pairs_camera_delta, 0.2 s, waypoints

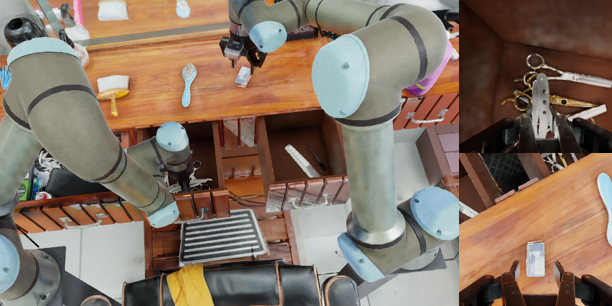R 42 -257 1325, 2 45 89, -93 -32 19, 54. L -139 97 1392, 2 45 89, -28 -86 44, 25. Camera 1334, -2 -45 -89

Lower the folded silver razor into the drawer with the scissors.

R: position x=+1 y=+19 z=+38 rotation rx=-0.3 ry=-0.1 rz=-0.3 grip=+1 | L: position x=+1 y=+0 z=+1 rotation rx=+0.0 ry=+0.2 rz=+0.1 grip=-22
